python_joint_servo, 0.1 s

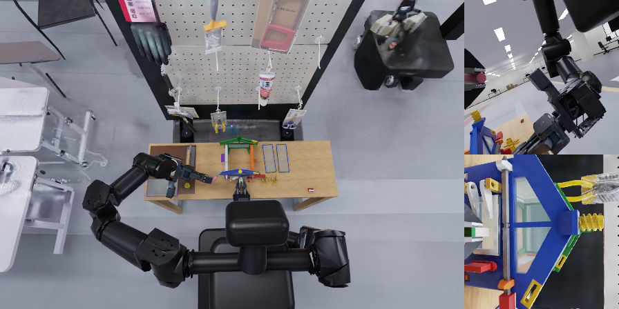R joints -6 -16 76 -78 -22 -25 -67, 329 -3 100, 97 -2 -24, -3 -100 -2, 10. L joints -59 61 -88 -92 -92 -39 68, 309 144 282, -31 -95 -9, 40 -4 -91, 11. Camera 63 48 1354, 32 -1 -95, -3 -100 0
right.servo_j([-0.107, -0.283, 1.322, -1.356, -0.386, -0.434, -1.177])
right.gripper.move(0.010)
left.servo_j([-1.031, 1.067, -1.532, -1.604, -1.603, -0.683, 1.184])
left.gripper.move(0.011)

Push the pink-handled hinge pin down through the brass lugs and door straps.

right.gripper.move(0.000)
left.servo_j([-0.989, 1.042, -1.537, -1.551, -1.500, -0.711, 1.210])
left.gripper.move(0.000)
